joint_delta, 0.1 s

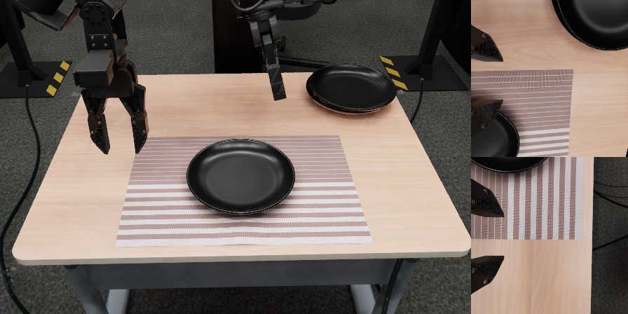R joints -32 -33 43 -74 -91 58 -48, 446 -235 103, 18 -1 -98, 2 -100 2, 51. L joints -13 12 -82 -89 91 -81 76, 275 73 102, 35 23 -91, 93 -5 35, 51. Camera 1063 -28 615, -75 1 -66, 2 100 -1

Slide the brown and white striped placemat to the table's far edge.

R536469464422431514433503 L541508535456357535602504
